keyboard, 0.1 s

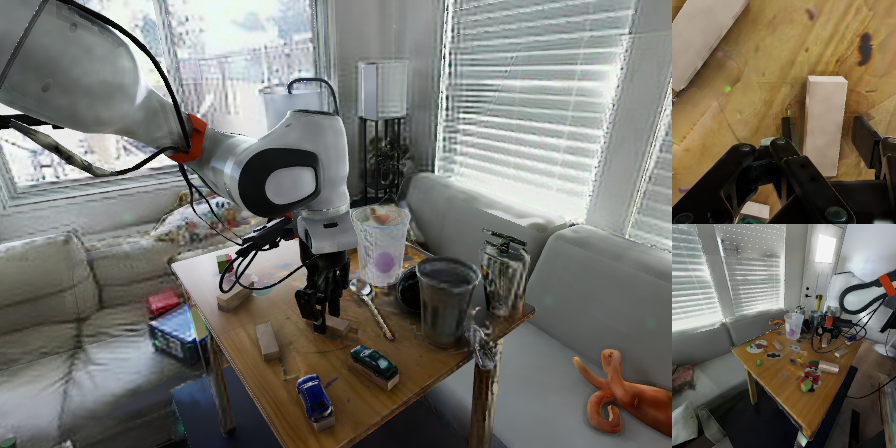R -30 399 529, 0 100 0, 47 0 88, 49. Camera 416, -1 39 92, 100 4 0

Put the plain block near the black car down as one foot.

> s1 x40
